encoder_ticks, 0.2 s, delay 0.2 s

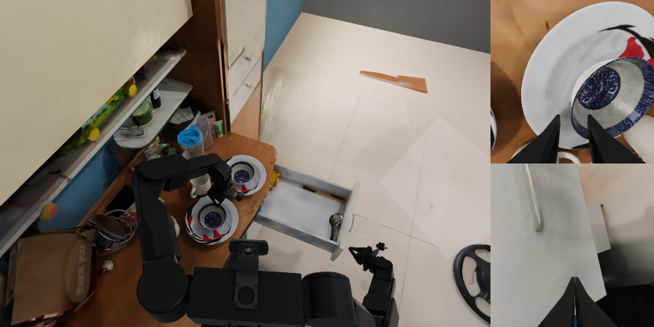R joints 4 34 -12 -51 -98 17 62, 328 -457 -119, 63 57 -53, -38 -36 -85, 0. L joints 85 -23 -113 69 76 -67 -64, 422 144 80, -26 11 -96, -87 39 28, 29. Camera -141 -5 1199, 57 4 -82, 7 -100 0
2098,2440,1912,1463,934,2246,2759,0,3013,1792,763,2837,2918,1281,1323,29

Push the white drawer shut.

2098,2440,1912,1463,934,2246,2759,1,3037,1801,746,2835,2946,1267,1309,30
